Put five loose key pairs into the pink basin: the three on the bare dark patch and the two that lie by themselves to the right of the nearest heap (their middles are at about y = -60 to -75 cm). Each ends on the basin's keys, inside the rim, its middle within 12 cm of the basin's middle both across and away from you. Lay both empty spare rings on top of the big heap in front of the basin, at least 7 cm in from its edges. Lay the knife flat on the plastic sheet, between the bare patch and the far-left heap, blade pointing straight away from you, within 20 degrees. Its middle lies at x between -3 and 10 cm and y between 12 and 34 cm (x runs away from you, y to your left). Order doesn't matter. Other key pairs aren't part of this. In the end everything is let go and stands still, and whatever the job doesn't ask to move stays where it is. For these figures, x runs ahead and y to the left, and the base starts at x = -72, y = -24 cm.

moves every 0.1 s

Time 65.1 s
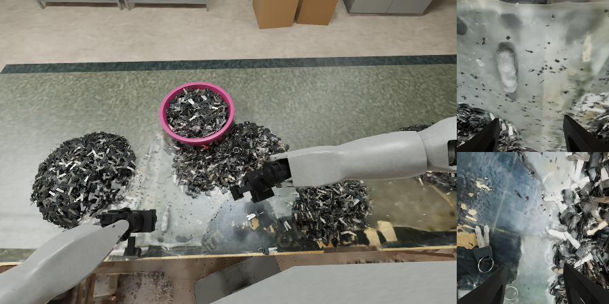C562 R522702313472596498463491592050e633599304 L432702295505597525400505502056e378594202 E480563

R523525461496498496500
R514517477
R507511486e508514482
R505512491500500497500e502517484
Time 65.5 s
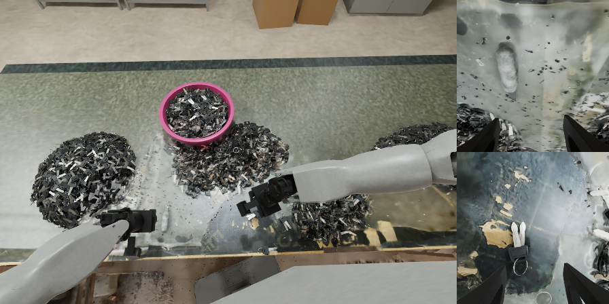C562 R527708306474596497461492592050e635602300 L432702295505597525400505502056e378594202 E480563

R507517490498500494500
R507520486497500493500
R499514492498500495500
R496508497499500496500
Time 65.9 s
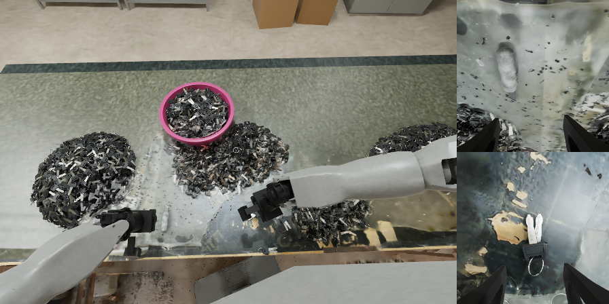C562 R530714302482598494461498592050e634606298 L432702295505597525400505502056e378594202 E480563

R497507498500499497500e494512494
R499508500500499497500e495512493
R501510495499501497500
R503511490498500496500
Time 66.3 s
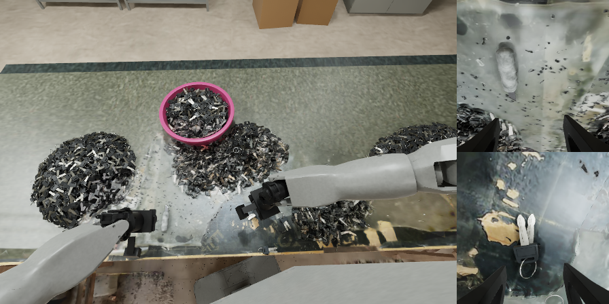C562 R529715304486599496461498592050e632609297 L432702295505597525400505502056e378594202 E480563

R500506492
R498502497
R499501499
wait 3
R497506500499504500500
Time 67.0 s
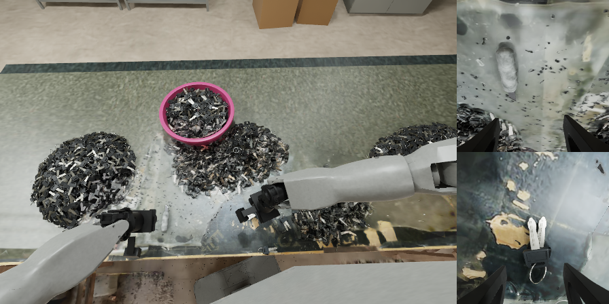C562 R530717302488599494461500592050e631610296 L432702295505597525400505502056e378594202 E480563

R495512500499508501500
R496515498499506501500
R501516493
R502515494
